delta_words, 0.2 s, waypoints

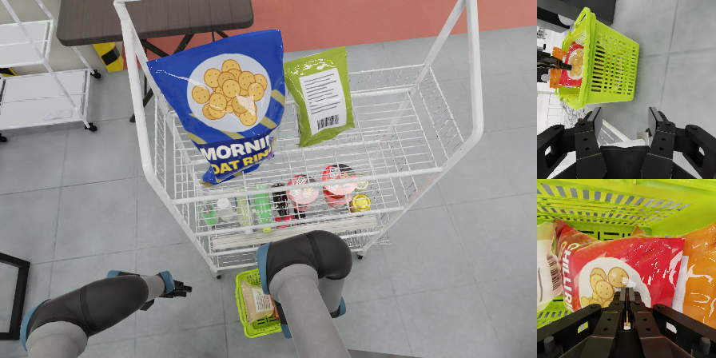R 112 1466 176, 24 97 7, 93 -25 26, 1. L -329 1452 176, 84 53 -7, -53 81 -23, 50. Camera 1651, 0 91 42, 100 -1 0

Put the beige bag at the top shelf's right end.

R down 4 tipaway 0 close 1 L right 0 tipaway 0 close 1
